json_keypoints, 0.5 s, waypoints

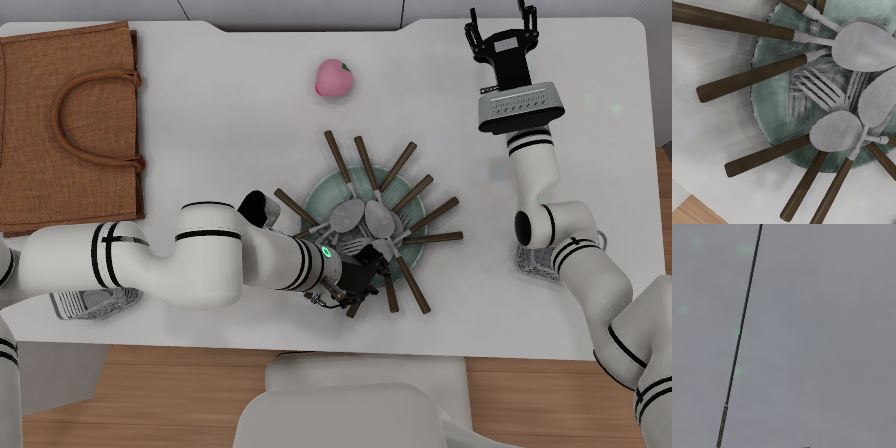R 600 -203 180, 99 12 -5, 13 -96 24, 62. L 216 -20 147, -3 -46 -89, 76 -58 28, 25. Camera 158 -9 889, 18 6 -98, -1 -100 -6
{"right": {"points": [480.8, -217.3, 186.4, 594.5, -163.4, 170.7, 605.1, -242.4, 189.9]}, "left": {"points": [219.4, 35.9, 253.5, 233.0, -32.8, 153.5, 198.4, -6.4, 140.9]}}

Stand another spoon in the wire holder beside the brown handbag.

{"left": {"points": [195.0, -87.8, 264.1, 188.8, -116.5, 145.4, 168.9, -74.1, 145.5]}}
